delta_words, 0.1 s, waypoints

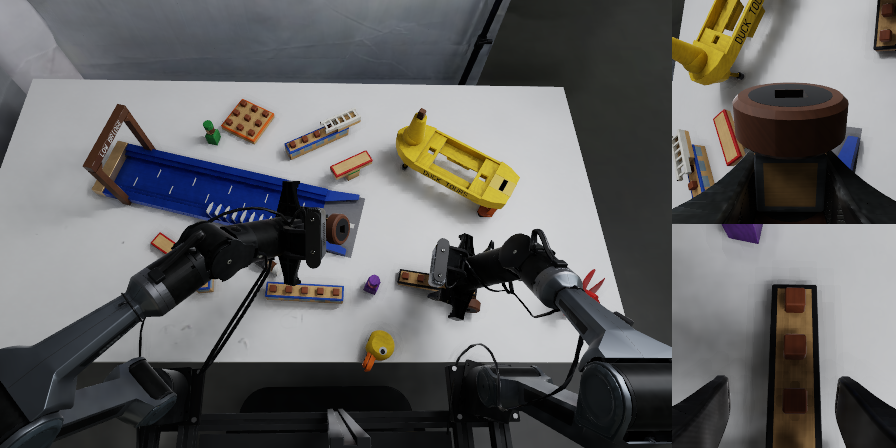R 220 790 205, -38 92 8, 24 2 97, 57. L -13 641 259, 60 68 43, 0 53 -85, 31. Camera 851, 2 92 38, 100 -2 0

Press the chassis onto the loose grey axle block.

R left 9 down 21 away 8 tipaway 1 cw 1 close 1 L right 0 tipaway 0 close 31
